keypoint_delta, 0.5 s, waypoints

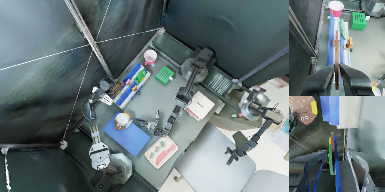R -64 1428 152, -87 5 49, 3 100 -5, 38. L -220 1265 317, 47 74 48, 79 -11 -60, 7. Camera 1511, -1 97 22, 100 1 0

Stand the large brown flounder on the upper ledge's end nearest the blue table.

R498494501503487499500497503 L503513502493501505504499497
